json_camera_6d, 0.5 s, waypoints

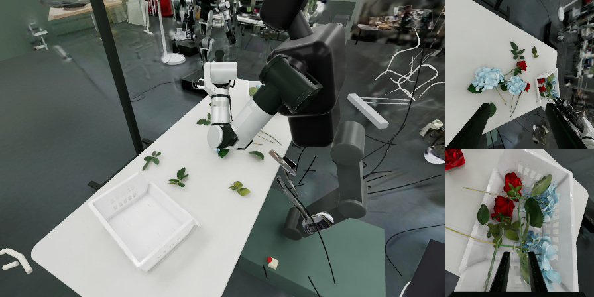R 455 -416 1593, -53 50 68, -9 -84 54, 27. L -11 -250 1100, -1 17 99, 30 -94 16, 87. Camera 880, -1 -75 -66
{"right": {"position": [0.455, -0.416, 1.593], "rotation": [-0.842, -0.224, -0.491, -0.093, -0.836, 0.541], "gripper": 0.027}, "left": {"position": [-0.011, -0.250, 1.100], "rotation": [-0.954, -0.297, 0.040, 0.300, -0.940, 0.161], "gripper": 0.087}}

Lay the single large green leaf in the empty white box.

{"right": {"position": [0.470, -0.468, 1.542], "rotation": [-0.846, -0.216, -0.487, -0.098, -0.835, 0.541], "gripper": 0.032}, "left": {"position": [-0.011, -0.250, 1.100], "rotation": [-0.954, -0.297, 0.040, 0.300, -0.940, 0.160], "gripper": 0.087}}
